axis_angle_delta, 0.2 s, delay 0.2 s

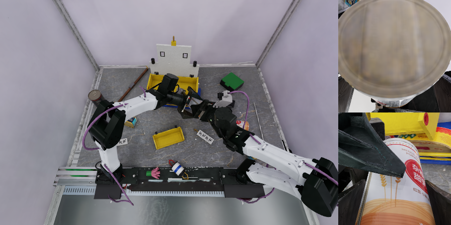R 288 -101 197, 92 32 -24, 16 -85 -51, 64. L 275 -102 204, -8 -92 -39, 56 -37 74, 84. Camera -108 16 857, 49 3 -87, 1 -100 -3

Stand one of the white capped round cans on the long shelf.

right position: 0.0 0.0 0.0; rotation: -0.19 -0.19 -0.96 0.2; gripper: 2.4
left position: 0.0 0.0 0.0; rotation: 0.72 -0.63 0.28 0.1; gripper: 3.2
